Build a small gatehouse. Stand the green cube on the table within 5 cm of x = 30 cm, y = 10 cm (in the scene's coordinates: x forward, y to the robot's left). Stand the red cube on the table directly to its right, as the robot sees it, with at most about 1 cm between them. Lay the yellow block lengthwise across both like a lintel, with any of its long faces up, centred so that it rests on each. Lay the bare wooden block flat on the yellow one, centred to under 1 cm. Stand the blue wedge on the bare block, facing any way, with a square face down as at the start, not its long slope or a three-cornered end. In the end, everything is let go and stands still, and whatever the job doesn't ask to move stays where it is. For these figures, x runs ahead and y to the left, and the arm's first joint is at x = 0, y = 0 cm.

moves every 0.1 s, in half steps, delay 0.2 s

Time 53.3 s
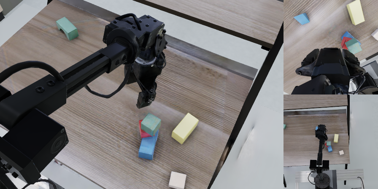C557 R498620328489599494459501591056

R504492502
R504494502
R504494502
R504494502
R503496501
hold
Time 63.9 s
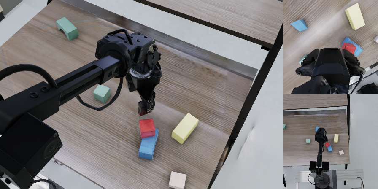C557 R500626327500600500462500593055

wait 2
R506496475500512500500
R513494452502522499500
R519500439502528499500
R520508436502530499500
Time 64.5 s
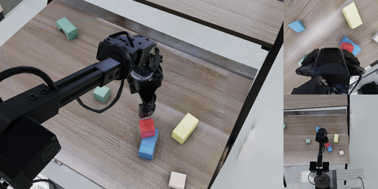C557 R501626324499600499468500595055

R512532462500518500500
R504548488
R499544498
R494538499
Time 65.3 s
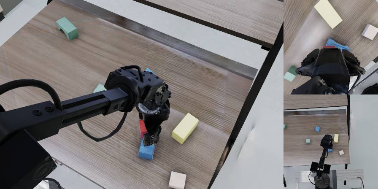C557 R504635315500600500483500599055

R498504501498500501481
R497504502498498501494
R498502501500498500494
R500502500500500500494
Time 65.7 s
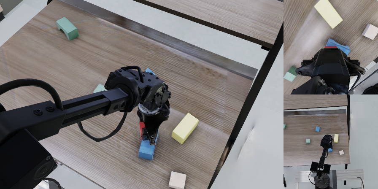C557 R504635315500600500484500599029

R504484502502500499504
R507464507
R506452506
R505446504
R504462502504500495500
R504482502504500495500
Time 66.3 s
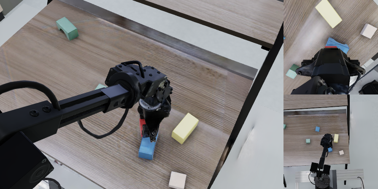C557 R504631315499600499484501599029

R503490501
R500492500
R501492502
R503492501
R500494500
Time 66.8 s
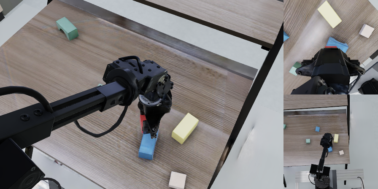C557 R504628315500600501484499599029

hold
hold
hold
hold
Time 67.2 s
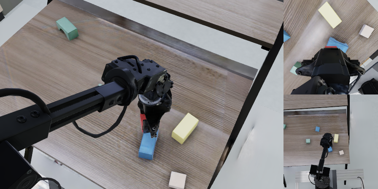C557 R504628315501600501484499599029

R485498521500514500500
R470494542500528500500
R456500555500530500500
R451508558502530499500
R468512536500514500500
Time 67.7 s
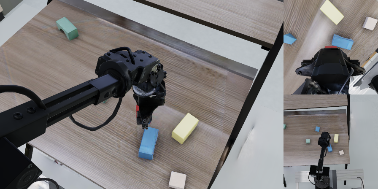C557 R501626321501600503500497600029

R470516535498516501500
R463520546499534503500
R472518534501516502500
R469526533500516500500
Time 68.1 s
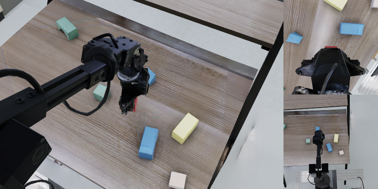C557 R494628328501600501521499598029

R466532540499530503500
R471528529499516503500
R480532513498510501500
R487536506497514502500
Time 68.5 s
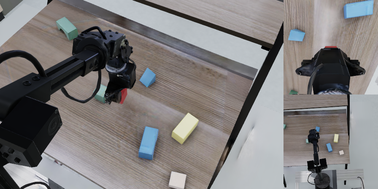C557 R488632335500600501537499593029

R487538501495512503500
R488534500497510502500
R490528499497508502500
R493526500
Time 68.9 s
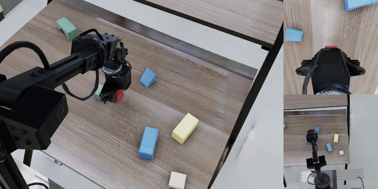C557 R486637337500600501545499589029

R496524500
R494522499
R494522499
R494518499
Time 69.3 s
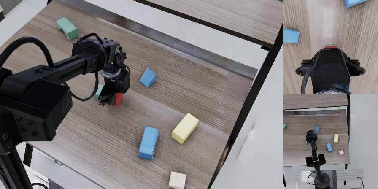C557 R485640338500600500547500588029

R496516498
R499512498
R498510497498502501515
R496508498500500500515
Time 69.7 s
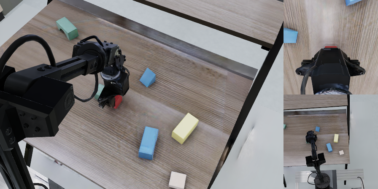C557 R485642338500600500547500588029

R496508498500500500510
R499508498
R499506498
R499504498
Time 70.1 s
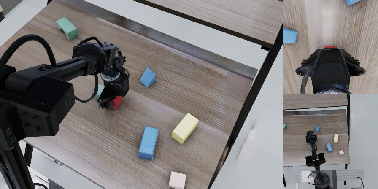C557 R485643338500600500547500588043

hold
hold
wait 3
R506476501500494500512
R508450502502488499512
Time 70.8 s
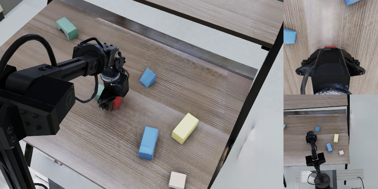C557 R484643338500600500548500588043

R520450497502474499507
R532452499505464497500
R541466491502466499500
R545474489502466499500
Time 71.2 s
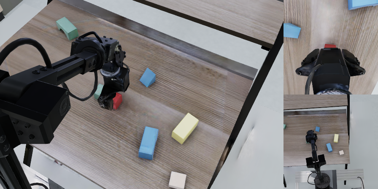C557 R485639337500600499537501593055

R548482490502466499500
R548486487500466500500
R548486487500466500500
R548490487500466500500
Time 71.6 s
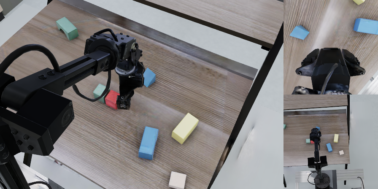C557 R493634335500600500506500600055

R547492488500466500500
R547496488500466500500
R547498485500466500500
R547498485498468501500
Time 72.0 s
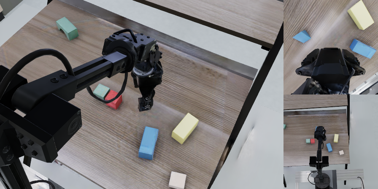C557 R502632333501600501477499597055

R529498489498484501500
R525500491500486500500
R528500492500476500500
R528502492498480501500
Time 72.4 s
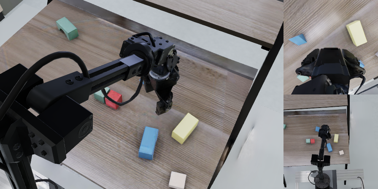C557 R509632331501600501461500592055

R521502492499490503500
R516500492499490503500
R516500495500488500500
R518500496500488500500
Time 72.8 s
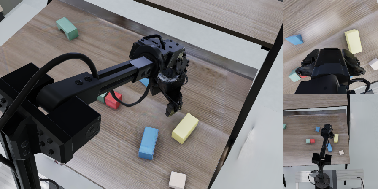C557 R513633330500600501448500585055

R517500494500488500500
R517500494500488500500
R515500493500492500500
R509498499
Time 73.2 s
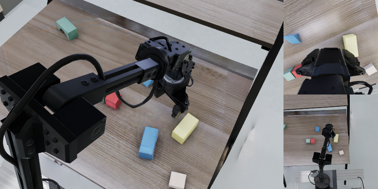C557 R515634329500600500440500580055

R506498499
R504498500
R504498500
R503498498
hold
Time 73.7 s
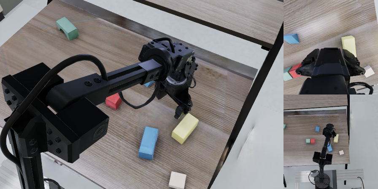C557 R517634329500600500438500578055

hold
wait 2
R512498478498490501500
R525496456498480501500
R535506446498480501500
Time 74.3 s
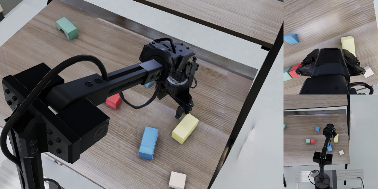C557 R517634328500600500435500576055

R541518444500478500500
R523536465500488500500
R508548486
R498548497
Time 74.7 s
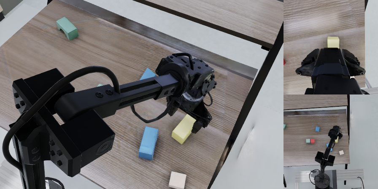C557 R525635319500600500424500564055

R493538500
R496522500
R496512500
R497506502501498502468
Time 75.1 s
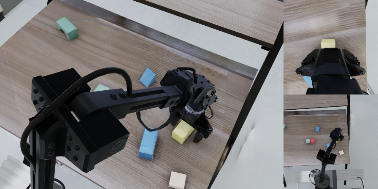C557 R525643318500600500424500565055

R496504500501498502468
R496504500500500500482
R497504499500500500495
R497502502500500500495
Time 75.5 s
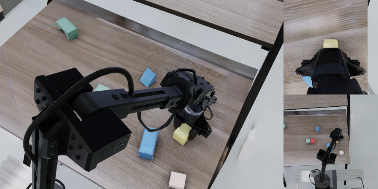C557 R525643318499600500424499564029

R497502502500500500495
R504482502501500497505
R509462506502500496500
R508452505
R506444501
R507460503
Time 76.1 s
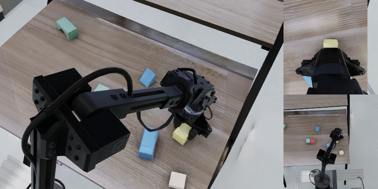C557 R525642318499600500424499564029

R504480502
R503490501
R503492501
R503492501
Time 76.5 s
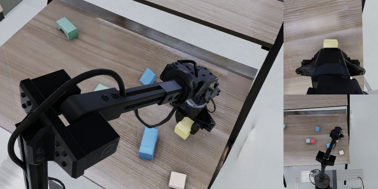C557 R525637319500600501423499564029

R503492501
R503492501
R503494501
hold
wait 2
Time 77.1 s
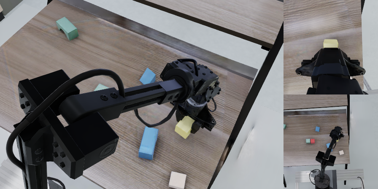C557 R526636319500600501423499564029

R478494506498516501500
R456490513497532502500
R449486520498534501500
R447486521498532501500
R449486520500532500500
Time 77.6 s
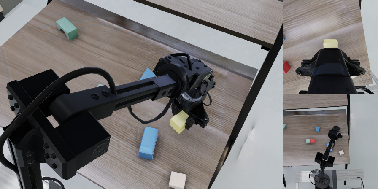C557 R522633321500600501436499577029

R450488521500534500500
R448490523499534498500
R450492521497534499500
R447494521498532501500
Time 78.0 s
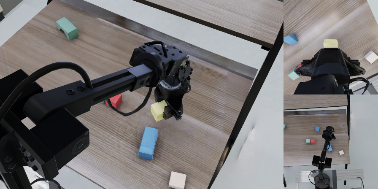C557 R512631325500600501460499592029

R448496523500532500500
R447496521500534500500
R447498521500534500500
R449498520498532501500
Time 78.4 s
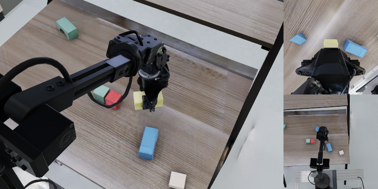C557 R504629329500600501484499599029

R447500521498532501500
R449500524500534500500
R451500530502534499500
R451502530502534499500
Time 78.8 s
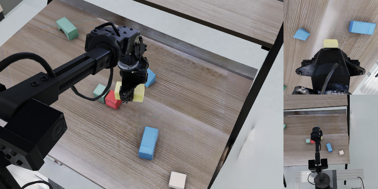C557 R493628334500600500516500599029

R452506529502530499500
R470506521502516499500
R479518508498510501500
R482528502497514499500
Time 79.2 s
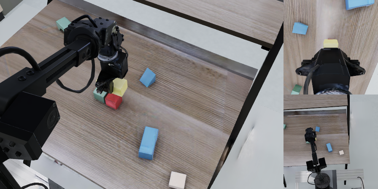C557 R484628339500600501540499592029

R483530499496512500500
R484526501496508500500
R490518499
R494518499
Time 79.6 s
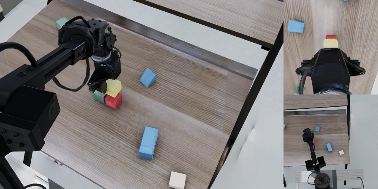C557 R481630340500600500548500588029

R497520499
R499524498
R498524497
R498518497
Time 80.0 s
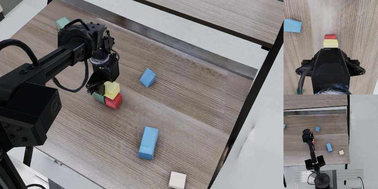C557 R480633340500600500549500587029

R499514498
R499512498
R499512498498500501515
R499508498500500500515
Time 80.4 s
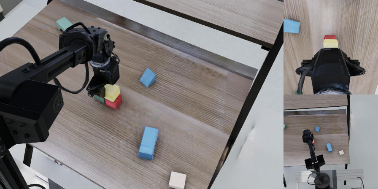C557 R480635340500600500550500587029

R497508499500500500509
R499508498
R499508498
R499506498
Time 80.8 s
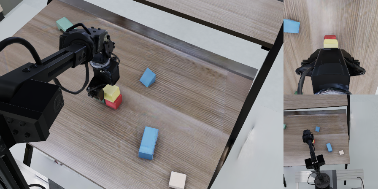C557 R480636340500600500550500587043

R499504498
hold
hold
hold
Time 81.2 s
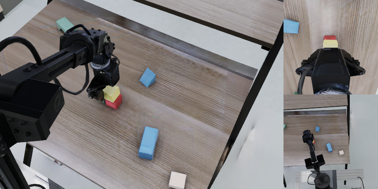C557 R480636340500600500550500587043

R504468500500500500513
R509436499502500499513
R527424472502498499507
R543420448
R553448437502500499500
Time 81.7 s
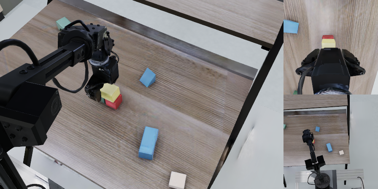C557 R480631338499600498549502587054

R553474437
R548486437
R549496439502502499500
R550504441
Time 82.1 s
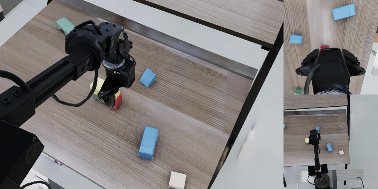C557 R489622328500600500546500589055

R549508442502502499500
R548516445
R545526444500502500500
R542528446
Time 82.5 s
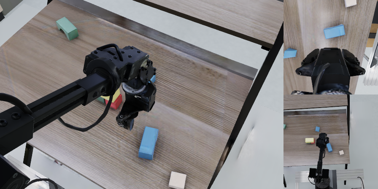C557 R498624317499600499545501589055

R527516464
R522518470500502500500
R523526472
R522526470
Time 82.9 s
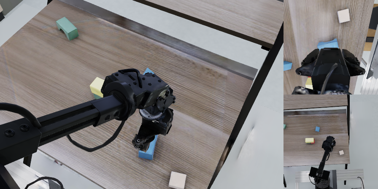C557 R505628308500600500545500589055

R518520475
R515516482
R509516485
R509514488
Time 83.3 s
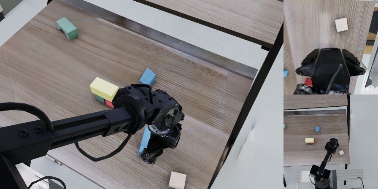C557 R509633304500600500544500590055

R507512489500498500500
R506510491
R506510491
R508510490
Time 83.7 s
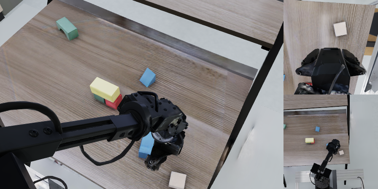C557 R510636302501600500544500590055

R505506492
R501502494
hold
hold
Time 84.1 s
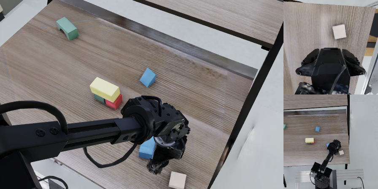C557 R511637301500600500544500590055

hold
R517494485500492500500
R530490472500484500500
R540496459502482499500
R548502452502478496500
